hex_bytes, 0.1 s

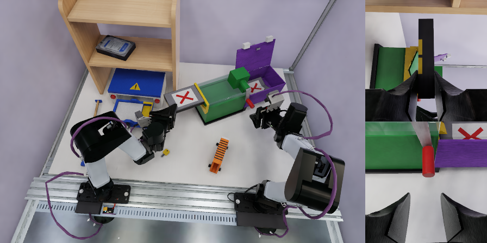R 334 769 512, -36 38 85, 92 -1 39, 45. L -26 735 518, 13 3 99, -1 -100 3, 20. Camera 888, 2 85 52, 100 -2 0

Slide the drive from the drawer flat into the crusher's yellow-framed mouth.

8008008008008008007B98137F17E28077F1810FFF
